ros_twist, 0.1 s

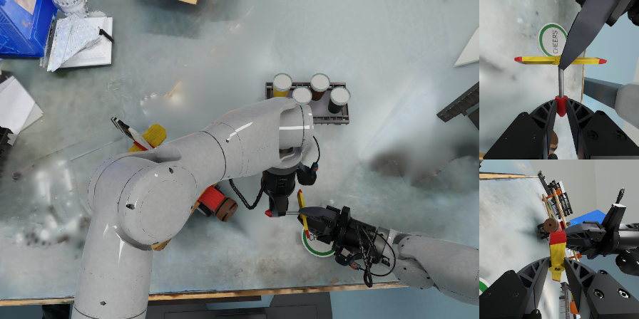R 306 -159 124, 46 86 -22, 42 0 91, 24. L 314 -85 134, -42 1 -91, -91 -1 41, 20. Camera 120 6 1026, 34 -2 -94, -5 -100 0

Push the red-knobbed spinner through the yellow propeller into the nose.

right_twist: {linear: {x: -0.002, y: 0.020, z: 0.001}, angular: {x: 0.00, y: 0.00, z: 0.00}}
right_gripper: {position: 0.000}
left_twist: {linear: {x: 0.000, y: 0.000, z: 0.000}, angular: {x: 0.00, y: 0.00, z: 0.00}}
left_gripper: {position: 0.000}
